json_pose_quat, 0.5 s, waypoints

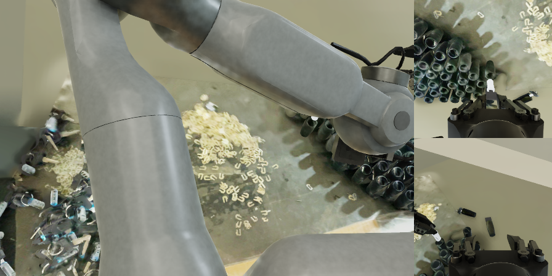R 474 -195 155, 49 59 -64, 76 -65 -1, 60. L 406 -63 113, 49 -11 -86, 21 98 0, 21. Camera -2 219 839, 43 -9 -90, -4 -100 7
{"right": {"position": [0.474, -0.195, 0.155], "rotation": [0.180, -0.823, -0.380, -0.383], "gripper": 0.060}, "left": {"position": [0.406, -0.063, 0.113], "rotation": [0.258, 0.103, 0.960, -0.027], "gripper": 0.021}}

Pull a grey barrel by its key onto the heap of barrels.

{"right": {"rotation": [0.180, -0.823, -0.380, -0.382]}, "left": {"position": [0.356, 0.058, 0.133], "rotation": [0.073, -0.075, 0.994, 0.041], "gripper": 0.000}}
